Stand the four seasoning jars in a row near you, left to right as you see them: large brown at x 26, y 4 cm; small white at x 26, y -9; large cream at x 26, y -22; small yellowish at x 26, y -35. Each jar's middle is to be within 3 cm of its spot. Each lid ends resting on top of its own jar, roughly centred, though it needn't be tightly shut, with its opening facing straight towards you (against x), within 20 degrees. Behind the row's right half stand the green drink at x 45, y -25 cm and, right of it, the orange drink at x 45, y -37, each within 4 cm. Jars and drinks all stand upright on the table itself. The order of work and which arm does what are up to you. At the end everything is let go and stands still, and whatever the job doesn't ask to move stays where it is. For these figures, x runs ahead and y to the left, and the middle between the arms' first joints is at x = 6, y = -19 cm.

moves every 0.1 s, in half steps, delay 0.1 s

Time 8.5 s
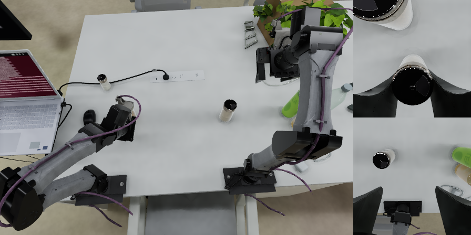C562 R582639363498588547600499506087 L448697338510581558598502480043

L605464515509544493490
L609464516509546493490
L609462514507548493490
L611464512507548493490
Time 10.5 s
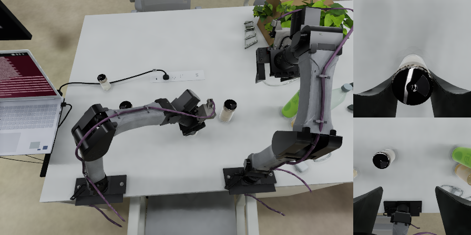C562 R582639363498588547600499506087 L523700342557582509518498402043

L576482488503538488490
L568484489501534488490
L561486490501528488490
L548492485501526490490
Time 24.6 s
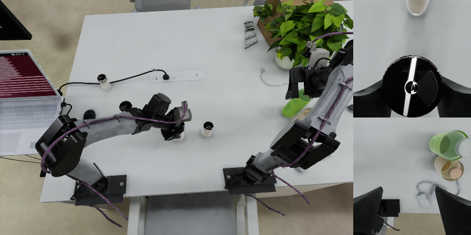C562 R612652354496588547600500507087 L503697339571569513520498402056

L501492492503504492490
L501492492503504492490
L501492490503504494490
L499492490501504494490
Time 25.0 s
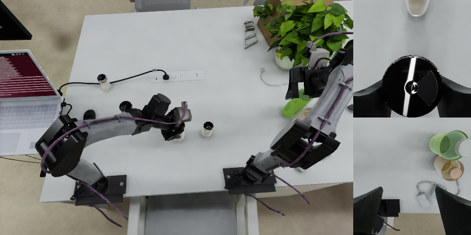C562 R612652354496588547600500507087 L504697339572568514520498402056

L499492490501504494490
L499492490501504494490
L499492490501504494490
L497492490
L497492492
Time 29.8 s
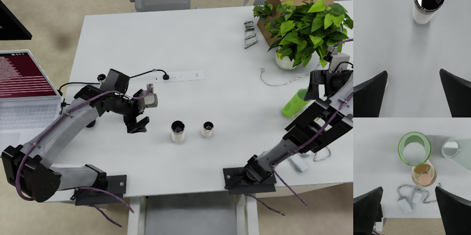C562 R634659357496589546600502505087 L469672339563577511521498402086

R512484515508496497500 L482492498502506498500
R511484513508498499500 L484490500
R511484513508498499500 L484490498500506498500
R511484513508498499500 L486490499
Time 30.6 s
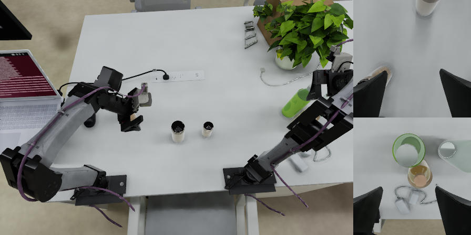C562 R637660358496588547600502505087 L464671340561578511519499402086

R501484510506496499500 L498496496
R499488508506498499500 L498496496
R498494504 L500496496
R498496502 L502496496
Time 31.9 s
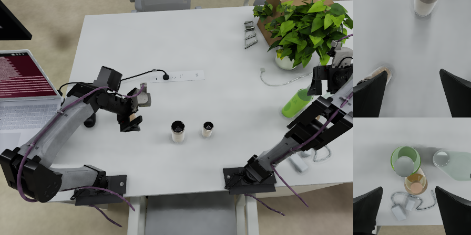C562 R637658366497585552600498508087 L464671339562577511518499402086

R497536530491506505500
R500546518494506501500
R499558508494504501500
R491576493489504505500
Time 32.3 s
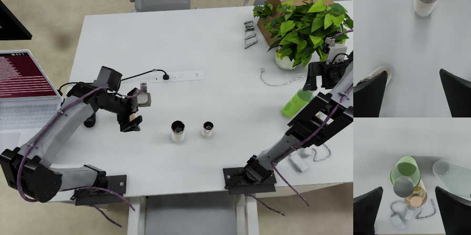C562 R638663371498585553600498507087 L464671339562577511518499402086

R487570489489504505500
R487556489492504503500
R487542489494502501500
R487532489494502501500
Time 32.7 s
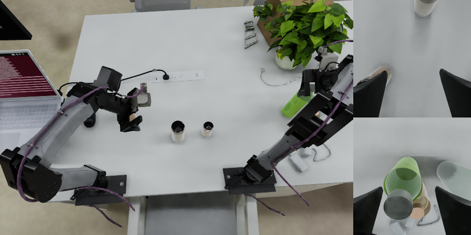C562 R638673371496586551600500507087 L464671339562577511518499402086

R487526489
R487524491
R487524489
R487524489
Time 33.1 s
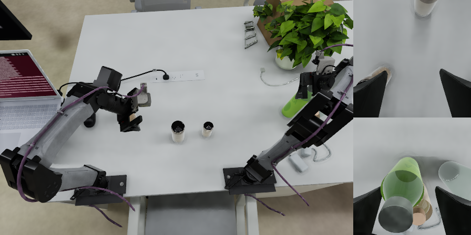C562 R638676371496586551600501507087 L464671339562577511518499402086

R487522491
R489518491
R489512491
R489508491
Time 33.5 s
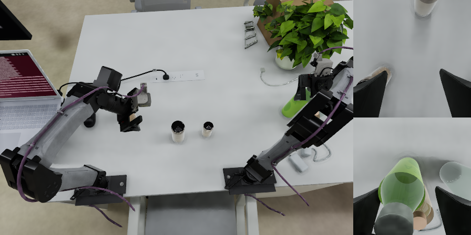C562 R638679370496586551600501507087 L464671339562577511518499402086

R487508491
R489508491
R489508491
R491504491
R495502493
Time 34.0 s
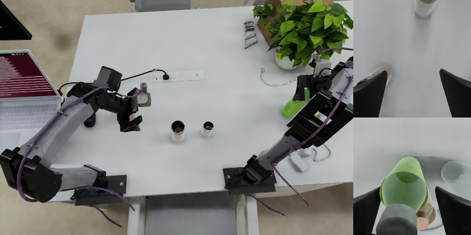C562 R637680370496587550600501507087 L464671339562577511518499402086

R496502496
R498502498
hold
hold
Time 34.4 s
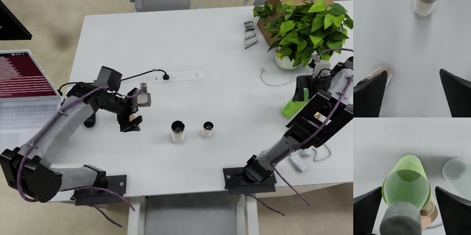C562 R636680369496587549600501506087 L464671339562577511518499402086

hold
R500500502500500500460
R500500500500500500460
R500500500500500500460
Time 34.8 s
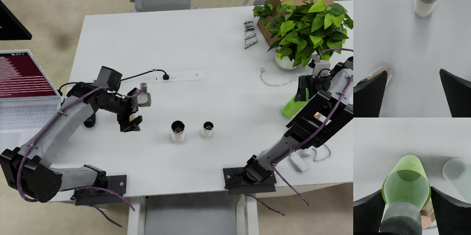C562 R636680369497587549600501506067 L464671339562577511518499402086

R500500500500500500460
R500500500500500500460
R500500500500500500460
R498484500
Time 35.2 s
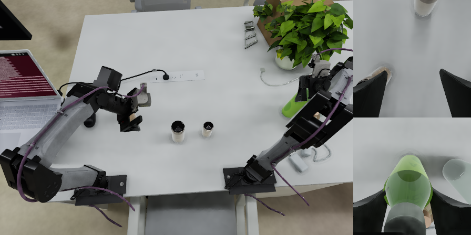C562 R636680369497587549600501506064 L464671339562577511518499402086

R498466502
R488454503
R485444512504500496490
R474440521509500493490
R460438520509500493490
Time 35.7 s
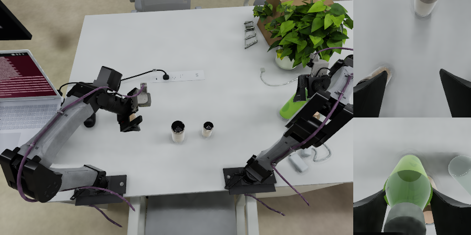C562 R632678368494589545600504506064 L464671339562577511518499402086

R442440520509502493490
R430450517509502495490
R422464512506504499490
R421480510502506500490
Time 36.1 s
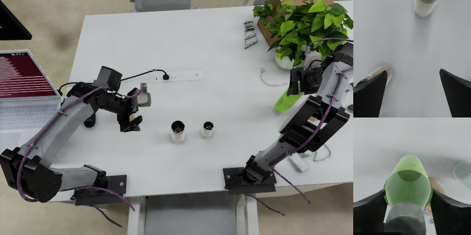C562 R622670371496588548600500509064 L464671339562577511518499402086

R420490512502506500490
R422492512500508500490
R423492508500508500490
R425490510502510500490
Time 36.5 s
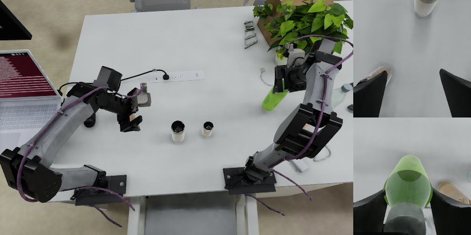C562 R607669373495588548600500510064 L464671339562577511518499402086

R425492510502510500490
R425492510502510500490
R425492510502510500490
R426494510502510498490
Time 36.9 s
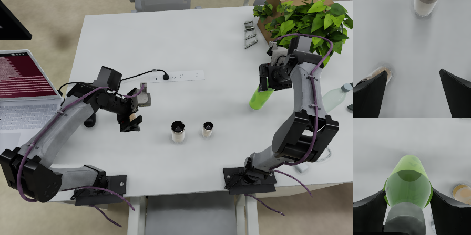C562 R592669374495588548599500510064 L464671339562577511518499402086

R426492512502510498490
R426494512502510498490
R428492514502512498490
R428492514502512498490
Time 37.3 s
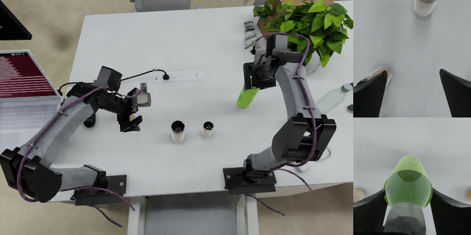C562 R577669376494588547599500511064 L464671339562577511518499402086

R428492516504512498490
R427492520504512498490
R427492526504512498490
R426492530504512498490
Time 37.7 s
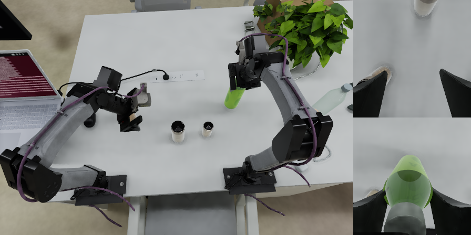C562 R561670375494588546599500511064 L464671339562577511518499402086

R426486534506512499490
R424482536506512499490
R424482536506510499490
R422484532506510499490
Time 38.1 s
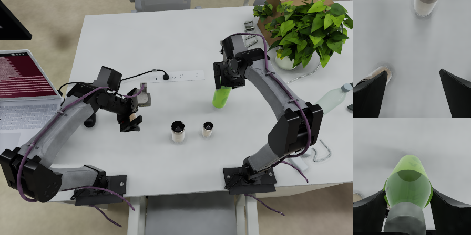C562 R547670378495588546599500511064 L464671339562577511518499402086

R422486530506510499490
R422486532506510499490
R422488534506510499490
R420490534506510499490
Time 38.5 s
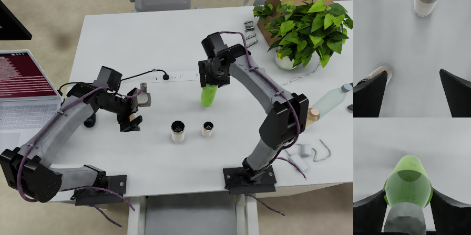C562 R532670379495589546599500511064 L464671339562577511518499402086

R418492531508510499490
R418494531508510499490
R420500532508510499490
R426504532506510499490
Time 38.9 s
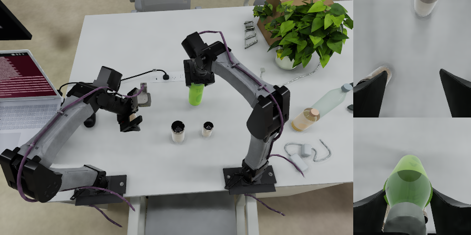C562 R520670381495589546599500510064 L464671339562577511518499402086

R449502529506508499490
R459506526506508499490
R467508525508508497490
R471506525508506497490
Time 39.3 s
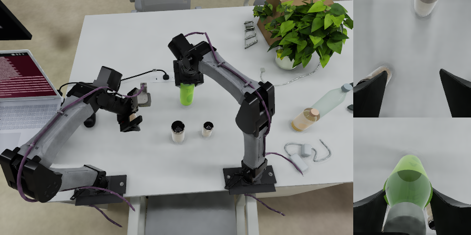C562 R511673382496589546600500509064 L464671339562577511518499402086

R480514522506506497490
R488516523508504499490
R491514523508504499490
R498520516504504496490
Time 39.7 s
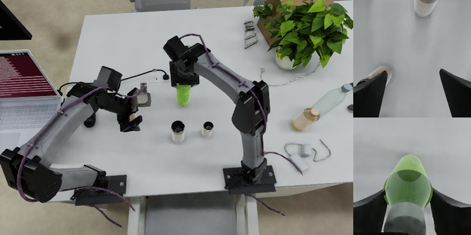C562 R506675384495587548600501508064 L464671339562577511518499402086

R503524510501504494490
R503526510503504494490
R503524510503504494490
R505524509503502494490
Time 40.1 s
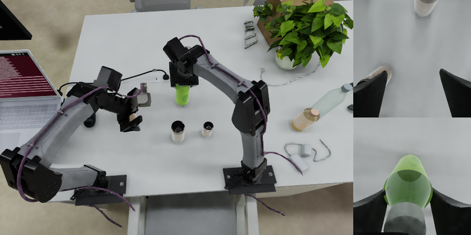C562 R507678384496588548600501507064 L464671339562577511518499402086

R503520510503502494490
R503514510503502494490
R503508510503502494490
R503508510505502494490
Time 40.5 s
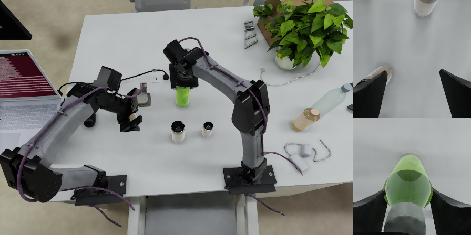C562 R507679384496588548600501507064 L464671339562577511518499402086

R503508510505502494490
R505508511503502494490
R505506511502502496490
R503504510
R503506508
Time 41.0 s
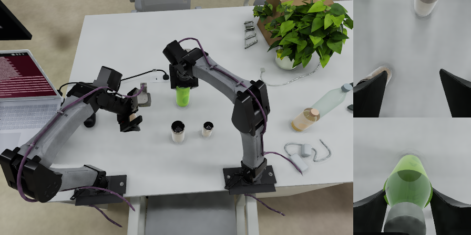C562 R507679384497588548600500507064 L464671339562577511518499402086

R501504508
R499502506
R499502506
R500502504
R500502504
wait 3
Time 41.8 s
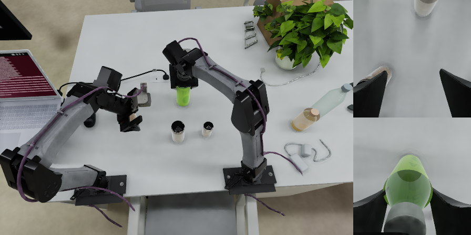C562 R507680385498587549600499507064 L464671339562577511518499402086

hold
hold
R498502500500500500524
R498500500500500500524
R500500500500500500521
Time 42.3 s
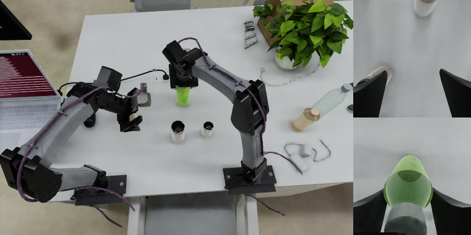C562 R507680385498587549600499506086 L464671339562577511518499402086

R500496498
R500496496
R500496496
R500496498
R502492496
R501488494
R502462482
